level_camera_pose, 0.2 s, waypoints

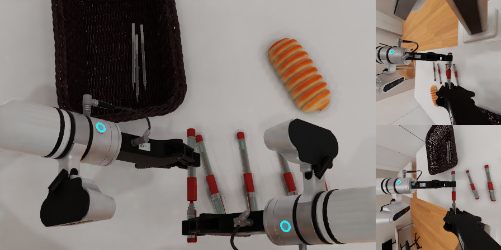R -1 709 63, -71 70 1, 70 71 0, 13. L -9 709 158, 71 70 0, -70 71 -2, 12. Camera 848, -1 96 28, 100 1 0
R500677266429570501570571500013 L498677289571570500430571498012

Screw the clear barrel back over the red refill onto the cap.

R500677266430571501571570500000 L497677287571570501430571498000
